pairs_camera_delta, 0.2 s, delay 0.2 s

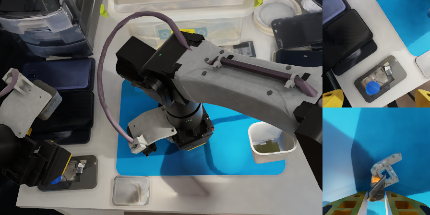R 50 45 735, 14 41 90, -37 -82 43, 16. L -184 55 632, 35 4 93, 83 45 -33, 70. Camera 702, -13 -42 -90

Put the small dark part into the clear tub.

R: position x=-1 y=-27 z=-52 rotation rx=+3.2 ry=-2.9 rz=+2.5 grip=-4 | L: position x=+0 y=-1 z=-1 rotation rx=+0.1 ry=+0.1 rz=+0.0 grip=+1
